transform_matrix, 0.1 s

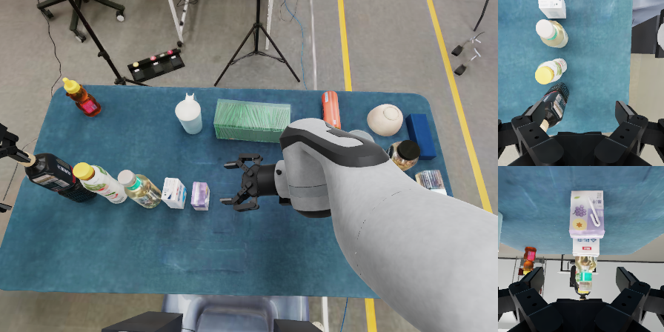R 446 11 169, 4 88 -48, -100 3 -3, 85. L 358 376 365, -1 0 -100, -100 1 1, 85. Camera 230 -57 839, 37 1 -93, 6 -100 1
right matrix: 0.013 -0.999 0.037 0.446 -0.477 0.026 0.879 0.011 -0.879 -0.029 -0.476 0.169; gripper: 0.085
left matrix: -0.008 -1.000 -0.007 0.358 -1.000 0.008 0.003 0.376 -0.003 0.007 -1.000 0.365; gripper: 0.085

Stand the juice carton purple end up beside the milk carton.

right matrix: -0.004 -1.000 0.008 0.432 -0.500 0.009 0.866 0.004 -0.866 0.000 -0.500 0.167
left matrix: -0.010 -1.000 -0.007 0.358 -1.000 0.010 0.003 0.376 -0.003 0.007 -1.000 0.365
